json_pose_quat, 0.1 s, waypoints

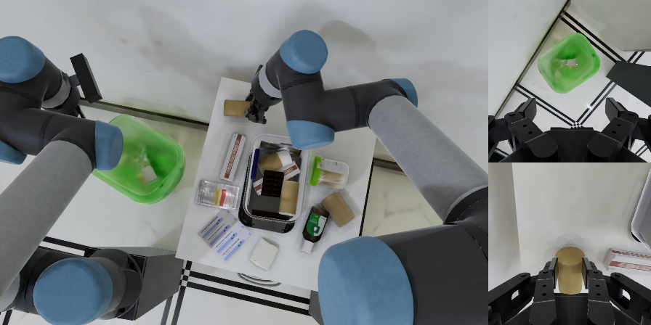R 444 62 54, -6 30 -95, -100 -7 4, 29. L 353 427 85, 0 0 -100, -84 -54 0, 85. Camera 125 27 1003, 19 3 -98, 16 -99 0
{"right": {"position": [0.444, 0.062, 0.054], "rotation": [0.090, -0.720, 0.677, 0.126], "gripper": 0.029}, "left": {"position": [0.353, 0.427, 0.085], "rotation": [0.003, 0.879, -0.477, 0.000], "gripper": 0.085}}

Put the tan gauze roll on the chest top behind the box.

{"right": {"position": [0.443, 0.062, 0.051], "rotation": [0.089, -0.720, 0.677, 0.126], "gripper": 0.027}, "left": {"position": [0.352, 0.427, 0.085], "rotation": [0.003, 0.879, -0.476, 0.001]}}
